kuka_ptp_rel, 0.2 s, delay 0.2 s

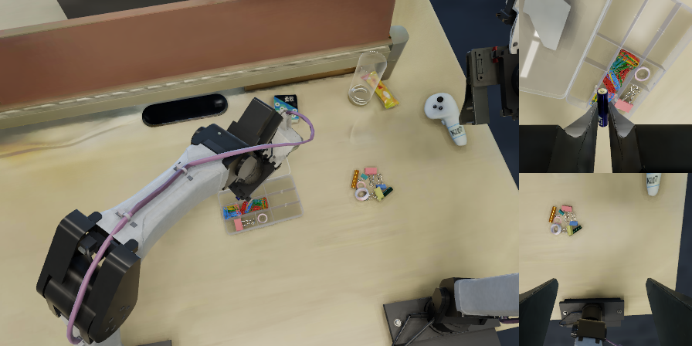R joints -12 86 110 -88 -4 -9, 272 -359 317, 44 -1 -90, -3 -100 0, 87. L joints -44 112 87 -47 3 12, 293 23 86, 19 -26 -95, -83 -56 -2, 9. Camera 3 43 868, 38 -6 -92, -16 -99 0

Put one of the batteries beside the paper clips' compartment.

L: PTP_REL {A1 -1.62, A2 3.03, A3 3.75, A4 -0.75, A5 1.20, A6 3.27}
L: GRIP(0.1)
